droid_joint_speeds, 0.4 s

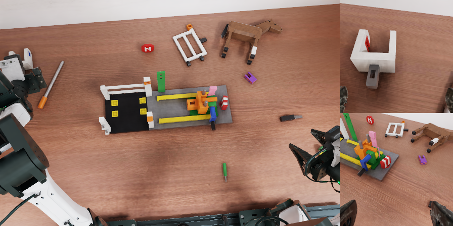R joints -66 61 44 -79 -64 -97, 191 -303 219, 80 41 -44, 46 -89 0, 69. L joints 30 125 74 18 18 10, 516 492 77, 84 14 -53, 17 -98 2, 88. Camera 49 61 910, 33 -4 -94, -8 -100 1

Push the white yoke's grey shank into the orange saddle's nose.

[0.00, 0.00, 0.00, 0.00, 0.00, -0.01, 0.29, 0.08, 0.06, 0.03, 0.04, 0.05, 0.04, 0.08]
